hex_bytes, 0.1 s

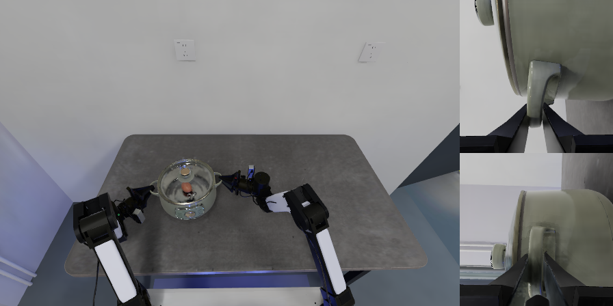R -22 768 591, -94 -1 34, -1 100 0, 12. L -310 767 536, 62 -1 79, 0 100 1, 12. Camera 884, 2 72 70, 100 -2 0

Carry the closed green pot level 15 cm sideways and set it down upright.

8008008008198057F66C180080080080880180D6C7
